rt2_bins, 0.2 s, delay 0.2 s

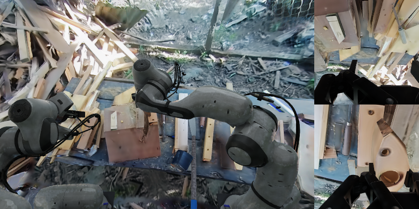R 507 116 293, 17 3 -98, -22 98 -1, 47. L 352 443 400, 48 1 -88, 1 100 2, 89. Camera -88 31 1159, 55 2 -83, 2 -100 -1

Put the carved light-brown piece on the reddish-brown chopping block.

0 122 150 125 128 127 125 236 128 128 128 128 128 128 0
